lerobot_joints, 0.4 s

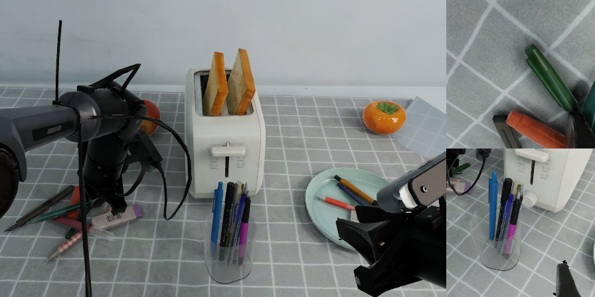R joints 35 57 -29 -17 8 16, 260 -130 195, 71 44 -55, 53 -84 2, 25. L joints -17 130 -98 22 66 24, 441 232 19, 7 36 -93, -80 -54 -27, 9. Camera 16 29 525, 74 -3 -67, -1 -100 3
{"right_j1.pos": 34.7, "right_j2.pos": 57.5, "right_j3.pos": -28.7, "right_j4.pos": -17.1, "right_j5.pos": 7.7, "right_j6.pos": 16.2, "right_grip.pos": 25, "left_j1.pos": -17.5, "left_j2.pos": 130.3, "left_j3.pos": -98.4, "left_j4.pos": 22.1, "left_j5.pos": 65.9, "left_j6.pos": 24.4, "left_grip.pos": 9}

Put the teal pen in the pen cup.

{"right_j1.pos": 34.7, "right_j2.pos": 57.5, "right_j3.pos": -28.7, "right_j4.pos": -17.1, "right_j5.pos": 7.7, "right_j6.pos": 16.2, "right_grip.pos": 26, "left_j1.pos": -22.2, "left_j2.pos": 112.3, "left_j3.pos": -85.3, "left_j4.pos": 22.5, "left_j5.pos": 58.8, "left_j6.pos": 15.9, "left_grip.pos": 5}
